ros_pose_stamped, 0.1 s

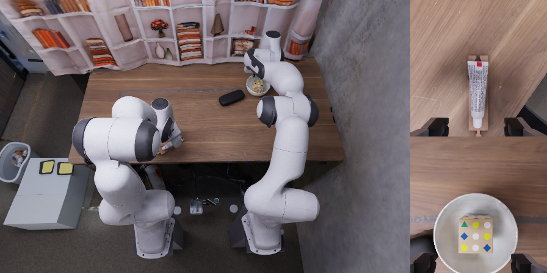R 762 -324 141, -1 0 -100, 0 -100 0, 70. L 401 186 118, 0 0 -100, -83 -56 0, 50. Camera -190 27 1239, 46 -2 -89, -3 -100 1
right_pose: {position: {x: 0.7618, y: -0.3243, z: 0.1411}, orientation: {x: -1.000, y: -0.001, z: 0.003, w: 0.001}}
right_gripper: {position: 0.0697}
left_pose: {position: {x: 0.4013, y: 0.1855, z: 0.1184}, orientation: {x: 0.885, y: -0.466, z: 0.002, w: 0.001}}
left_gripper: {position: 0.0499}

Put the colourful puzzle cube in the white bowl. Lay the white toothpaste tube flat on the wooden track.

finished: true
